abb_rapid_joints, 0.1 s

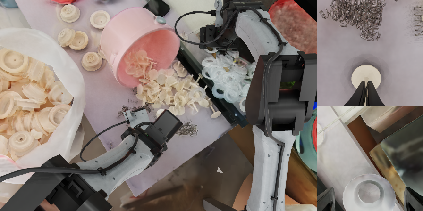R joints -4 149 119 -47 -8 3, 545 -243 53, 24 13 -96, -9 -98 -15, 73. L joints -47 116 55 -23 -11 -61, 249 6 36, 21 5 -98, 25 -97 0, 3. Camera 154 -26 775, 27 -2 -96, -10 -99 0
T_ROB_R: MoveAbsJ [-4.0,149.4,119.3,-46.7,-8.3,3.2], vmax, fine, tool0;
T_ROB_R: g_MoveTo 73.1;
T_ROB_L: MoveAbsJ [-47.2,116.1,55.2,-23.0,-11.0,-61.1], vmax, fine, tool0;
T_ROB_L: g_MoveTo 3.4;

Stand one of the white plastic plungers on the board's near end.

T_ROB_R: MoveAbsJ [-4.0,149.0,118.6,-46.5,-9.1,3.4], vmax, fine, tool0;
T_ROB_R: g_MoveTo 72.6;
T_ROB_L: MoveAbsJ [-47.3,116.2,54.3,-22.7,-11.4,-60.8], vmax, fine, tool0;
T_ROB_L: g_MoveTo 0.0;
